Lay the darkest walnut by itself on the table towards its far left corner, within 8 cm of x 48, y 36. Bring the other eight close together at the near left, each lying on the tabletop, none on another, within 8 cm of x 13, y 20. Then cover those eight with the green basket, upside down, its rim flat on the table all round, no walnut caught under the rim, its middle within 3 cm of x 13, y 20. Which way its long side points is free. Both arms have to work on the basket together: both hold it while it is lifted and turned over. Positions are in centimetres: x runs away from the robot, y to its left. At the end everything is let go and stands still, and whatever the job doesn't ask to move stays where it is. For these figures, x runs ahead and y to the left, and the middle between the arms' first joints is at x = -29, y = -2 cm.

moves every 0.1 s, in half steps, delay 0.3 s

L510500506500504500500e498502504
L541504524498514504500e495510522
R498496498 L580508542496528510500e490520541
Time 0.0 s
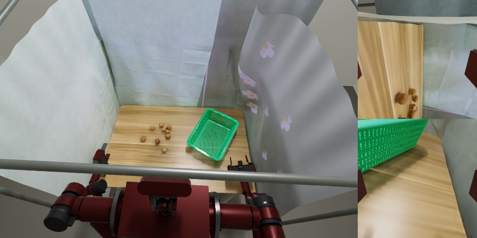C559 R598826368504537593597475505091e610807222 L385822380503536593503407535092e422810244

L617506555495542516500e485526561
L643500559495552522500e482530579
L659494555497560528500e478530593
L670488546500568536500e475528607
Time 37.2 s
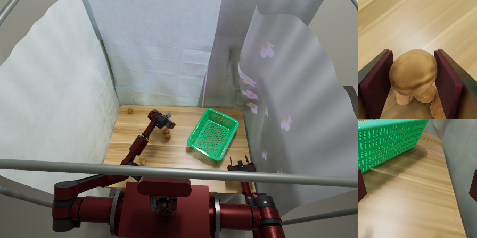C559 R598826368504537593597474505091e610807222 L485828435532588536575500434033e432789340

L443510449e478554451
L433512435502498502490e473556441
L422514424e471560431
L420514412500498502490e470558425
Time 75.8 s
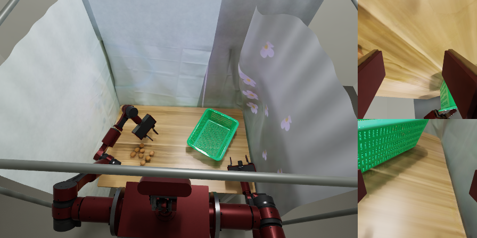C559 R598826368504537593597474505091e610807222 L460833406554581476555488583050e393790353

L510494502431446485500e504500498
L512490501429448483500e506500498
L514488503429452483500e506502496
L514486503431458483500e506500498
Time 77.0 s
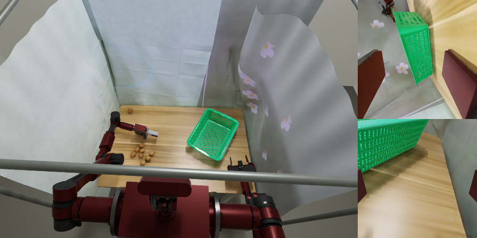C559 R598826368504537593597474505091e610807222 L466827409597513480492597524050e396790350

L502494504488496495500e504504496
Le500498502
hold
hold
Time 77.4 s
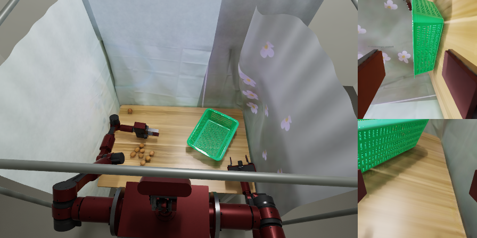C559 R598826368504537593597474505091e610807222 L467824410599501486499600501050e396791350

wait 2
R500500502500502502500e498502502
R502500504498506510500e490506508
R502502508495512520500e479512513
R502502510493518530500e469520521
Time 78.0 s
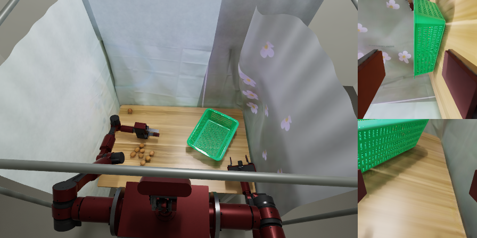C559 R599826368505537593597475505091e610807223 L468825410599500486500600500050e396790350

R503500512492524538500e461522528
R500500510492528546500e454526534
R496502508490530551500e446524539
R490502506489534557500e440526545
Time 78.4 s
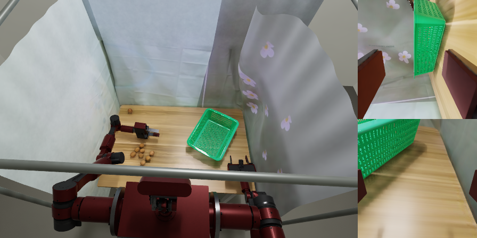C559 R599827369507542591600493496091e605810226 L468825410599500486500600500050e396790350

R484500505489536561500e438524549
R478500501487538563500e434522553
R472500495487538565500e432518553
R464498494487538565500e432512553
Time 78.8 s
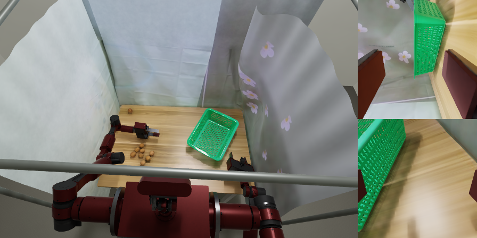C559 R597827371510553585591531471091e594815234 L468825410599500486500600500050e396790350

R455496490485538565500e433510557
R453494486483536561500e437506555
R451494484483534557500e440502551
R449490484484530553500e444498547
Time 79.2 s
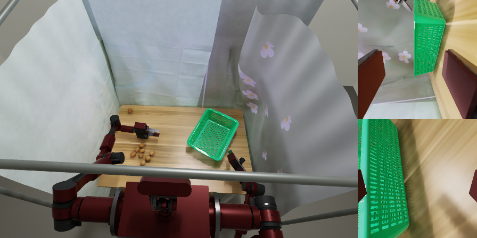C559 R591827369504565576554563444091e580819246 L468825410599500486500600500050e396790350

R449488484486526547500e450496540
R455490484486524541500e458494534
R463490486488518533500e467494530
R472490491491512522500e475496523
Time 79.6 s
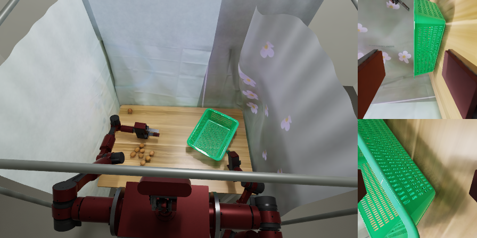C559 R580825366493573568510568427091e568819256 L468825410599500486500600500050e396790350

R484496495495508514500e485496513
R494498498498504506500e494498504
hold
hold
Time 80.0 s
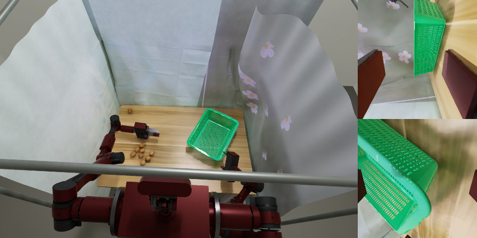C559 R573823363484576563487562422091e561818262 L468824410599500486500600500050e396790350

hold
hold
R496500502498502502500e500500506
R480500509496504510500e501502518
R463496516493506518500e502502534
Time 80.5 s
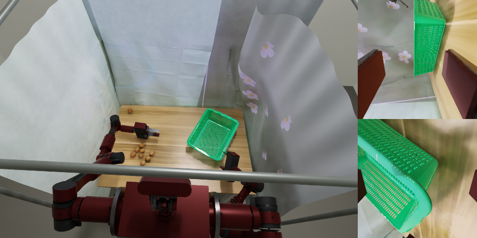C559 R573823363484576563485561422091e561818263 L468824410599500486500600500050e396790350

R449492522487506525500e502502552
R441488527483508527500e505502564
R439486525481510527500e505498566
R439484523481512525500e503496566
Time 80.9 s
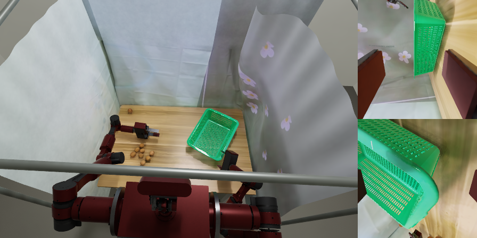C559 R567823365478577560476556421091e561818267 L468824410599500486500600500050e396790350

R443482519479512521500e503494564
R451482516479510519500e503492564
R463484512483508515500e502492552
R472486507486506509500e502492540
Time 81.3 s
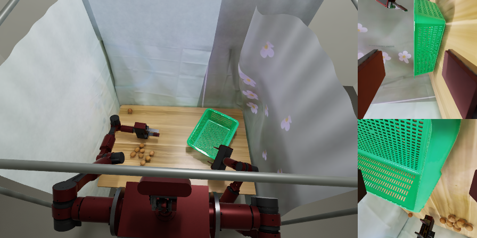C559 R553820370467579551459537416091e561818281 L468824410599500486500600500050e396790350

R484492505492504504500e501494524
R496496502e502498508
hold
hold
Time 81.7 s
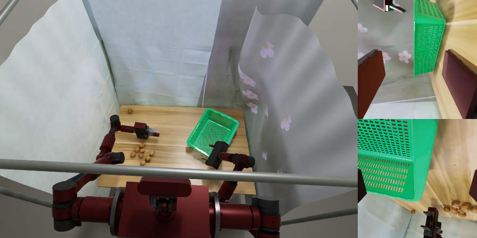C559 R546816372462582543451522416091e562816291 L468824410599500486500600500050e396790350

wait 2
R494514506e498502492
R479544523e491504474
R469568529e488506463
R473558519e490504468
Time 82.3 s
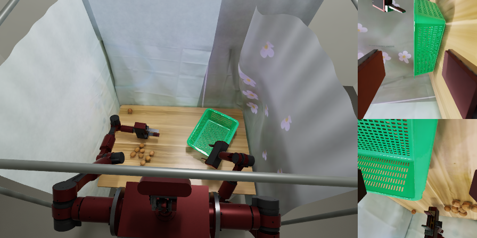C559 R545817373462582543451521416091e562816292 L468824410599500486500600500050e396790350

R488526507e495502486
R498506500
hold
hold
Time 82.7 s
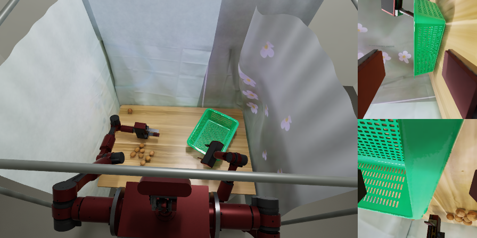C559 R541828377462582542451521416091e560817286 L468824410599500486500600500050e396790350

hold
R500500500500500500460
R500500500500500500460
R500500500500500500460
R500500500500500500460
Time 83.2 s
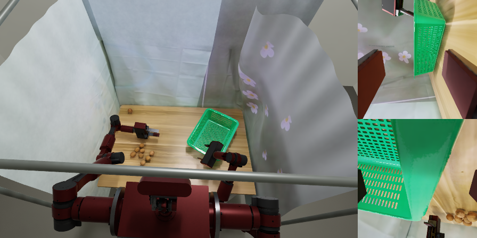C559 R541828377462582542451521415080e560817286 L468824410599500486500600500050e396790350

R500500502500500500472
R500500500500500500487
R500498500500500500493
R500500500500500500493
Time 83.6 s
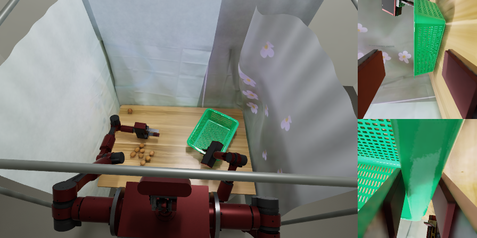C559 R541828377462582542451521415019e560817286 L468824410599500486500600500050e396790350

R500502500500500500494
hold
hold
hold
hold
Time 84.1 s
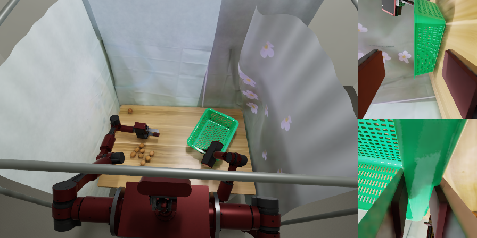C559 R541828377462582543451521416016e560817286 L468824410599500486500600500050e396790350

R492500492500498500490
R481500485500496500490
R477500483500494500490
R477500483
R477500483498496500490
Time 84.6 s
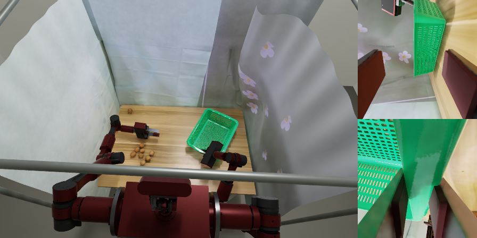C559 R540828377462582543451522415015e560817286 L468824410599500486500600500050e396790350

R479500485498494500490
R479500485
R477500483500496500490
R477502481500494500490
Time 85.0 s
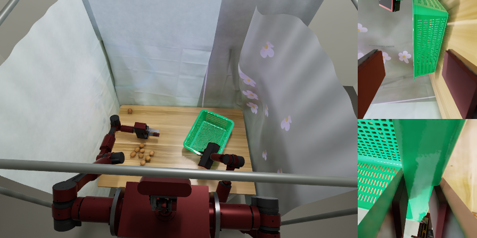C559 R535827374460582541455522413015e558817283 L468824410599500486500600500050e396790350

R477502483500494500490
R477500483500496500490
R479500485500496502490
R479500485498496502490
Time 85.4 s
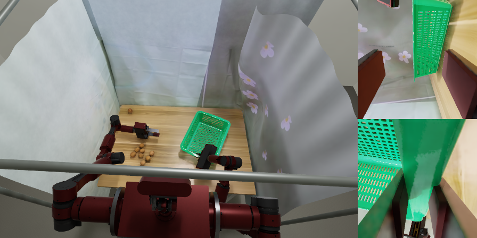C559 R530827370459582540459522412015e556817281 L468824410599500486500600500050e396790350

R479502483498496500490
R477502483500496500490
R477500483500494500490
R477500481
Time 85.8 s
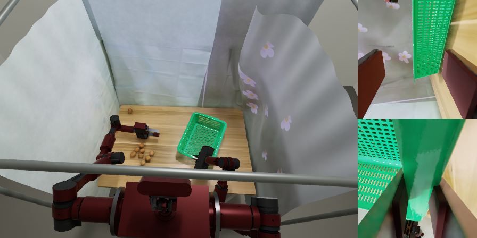C559 R526827367457582538462522410015e555817278 L468824410599500486500600500050e396790350

R479500483500496500490
R479500485500496500490
R477500483500494500490
R477502483
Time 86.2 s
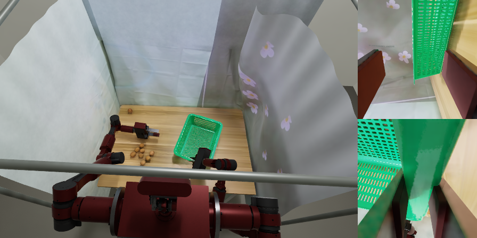C559 R521827363456582537465522409015e553816275 L468824410599500486500600500050e396790350

R477502483498496500490
R477500483498494500490
R479500483
R479500485500496500490
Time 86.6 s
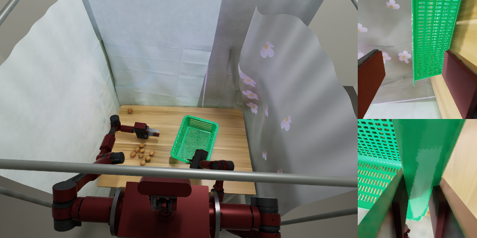C559 R516827360455582535469522408015e552816273 L468824410599500486500600500050e396790350

R477500483500494500490
R477500483
R477502483500496500490
R477502481498494502490
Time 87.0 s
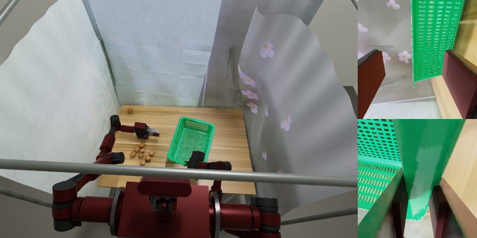C559 R511827356453582533472522407015e550816271 L468824410599500486500600500050e396790350

R481500485
R479500485500496500490
R477500483500494500490
R477500483
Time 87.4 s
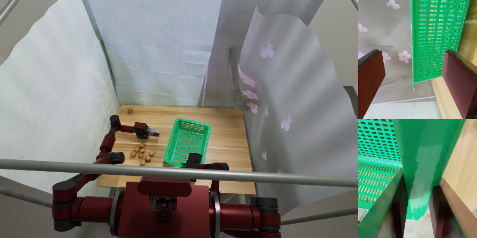C559 R507828353452582531476522406015e549815268 L468824410599500486500600500050e396790350

R477502483500496500490
R477502481498494500490
R479500483
R479500483500496500490
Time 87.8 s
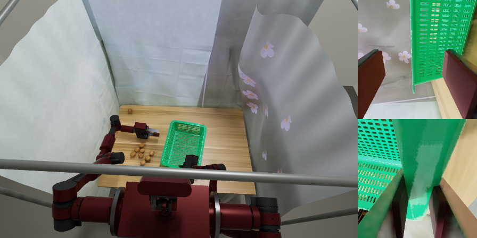C559 R502828350451582530479522405015e547815266 L468824410599500486500600500050e396790350

R479500483500494500490
R479500485
R481500487500496500490
R483502487
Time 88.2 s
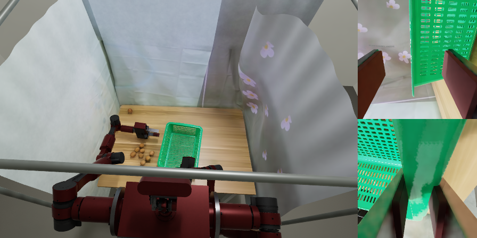C559 R497827346450582528483522404015e546814264 L468824410599500486500600500050e396790350

R483502487500496500490
R490500492
R494500496
R494500494
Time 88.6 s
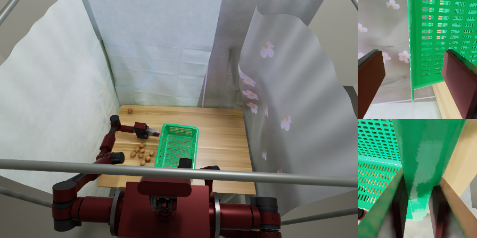C559 R493828343449582526486522404015e545814262 L468824410599500486500600500050e396790350

R496500496498500500536
R498500498498500500536
R500500500500500500517
hold
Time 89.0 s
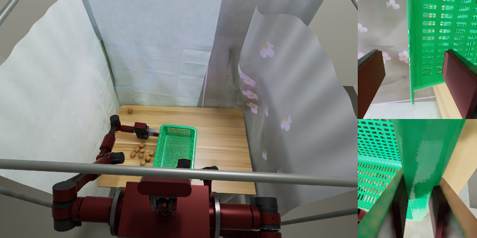C559 R492828342449582525487522403024e545813262 L468824410599500486500600500050e396790350

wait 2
R506490498
R512480493
R514478493
R514478493
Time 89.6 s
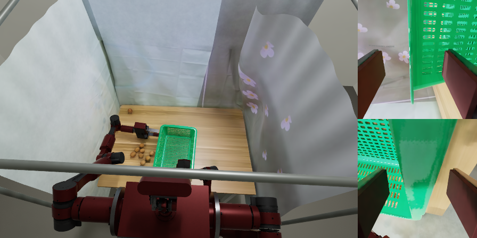C559 R492828341449582524487521403051e544813262 L468824410599500486500600500050e396790350

R516476493
R508486496
R502498500
hold
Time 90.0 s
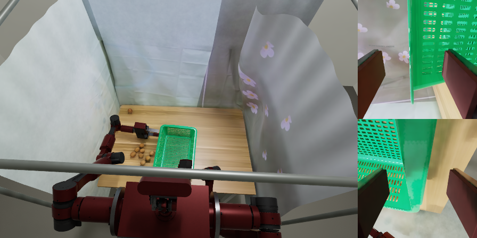C559 R495823339449583524487521403051e544813263 L468824410599500486500600500050e396790350

hold
R504498500498502504500e504502504
R518490499491508512500e512506509
R538480498481516521500e523510519
R554470497475520529500e531512525
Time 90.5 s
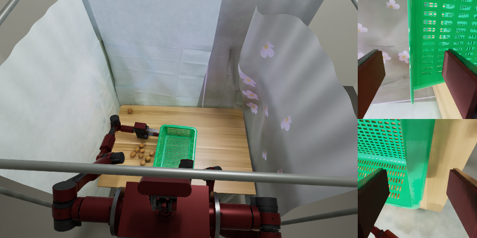C559 R495822339448582525487521403051e544813264 L468824410599500486500600500050e396790350

R564458497476522533500e539514526
R572452495478522533500e543514526
R576450490481518529500e543512526
R569454487485514525500e539510524
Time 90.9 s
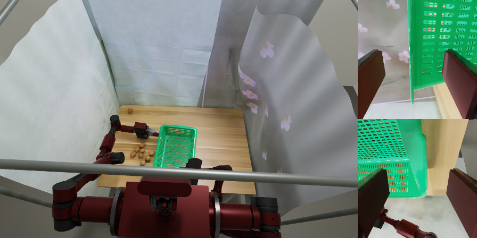C559 R504816339437575520472502404051e549815268 L468824410599500486500600500050e396790350

R556464489491510518500e533508516
R532480492496506508500e521504511
R512492497e508502504
hold
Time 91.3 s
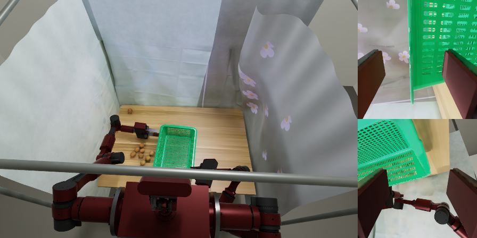C559 R519806337425563519461481410051e557817273 L468824410599500486500600500050e396790350

hold
hold
hold
R502502502498500502500e502500502
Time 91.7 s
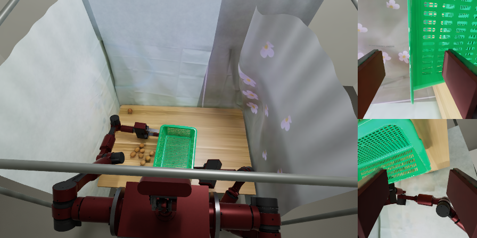C559 R522804336424561520460480411051e560818274 L468824410599500486500600500050e396790350

R505506512494502504500e504500508
R507512528490504506500e507500518
R512518541486506509500e509500526
R514522551480508511500e514500533
R517526559477510513500e516500539
R521528567475512515500e518498543
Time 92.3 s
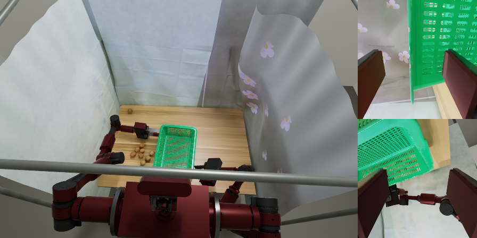C559 R523806340422560518459473413051e561818276 L468824410599500486500600500050e396790350

R524530575471512517500e520496549
R524530577469512519500e521494553
R524530581469514521500e523492553
R524528581467514524500e525490553
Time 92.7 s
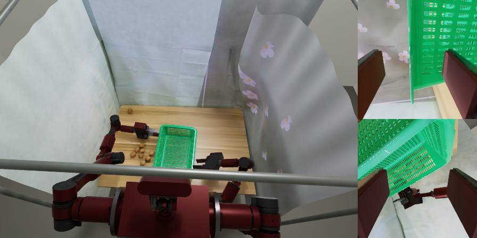C559 R527812353417554514457453423051e564818285 L468824410599500486500600500050e396790350

R522528581465514524500e525488557
R522526579465514524500e525486557
R517522573467512526500e523484555
R515518571467512526500e525482555
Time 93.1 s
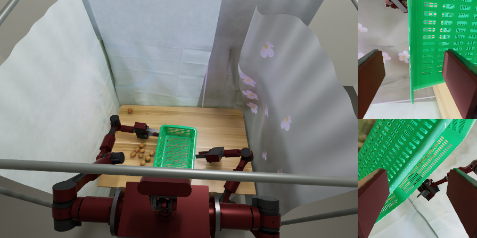C559 R532819371410543511459429443051e569816296 L468824410599500486500600500050e396790350

R511512568467510526500e525480553
R507508562469508525500e524480551
R505504554471508523500e522480545
R502502546473506521500e518480539
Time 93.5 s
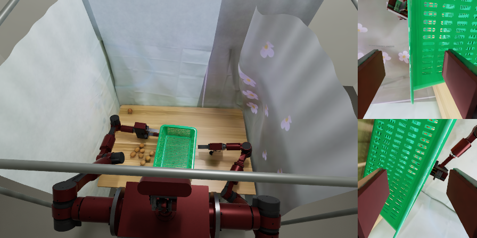C559 R535824386404528510471410468051e574812308 L468824410599500486500600500050e396790350

R500498540477504519500e518480535
R498496534481504517500e515484529
R497498524485502513500e511486522
R497496518488502509500e507490518
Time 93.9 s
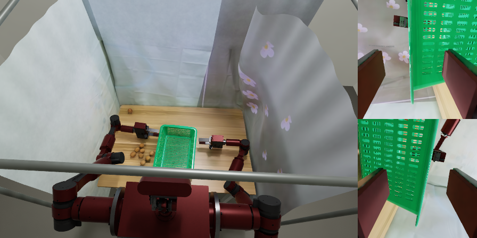C559 R536825397401513511486402489051e578808317 L468824410599500486500600500050e396790350

R498496510494502504500e504494510
R500498504e502498504
hold
hold
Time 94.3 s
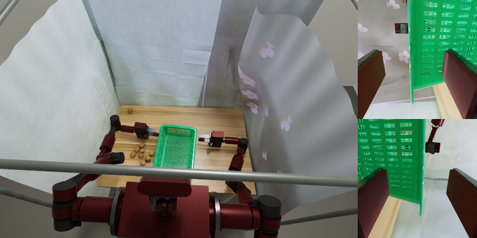C559 R535824402401506512494400500051e580806321 L468824410599500486500600500050e396790350

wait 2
R488502501e494498502
R466502504e480498501
R462502504e478498501
R480500501e488498501
R496500500
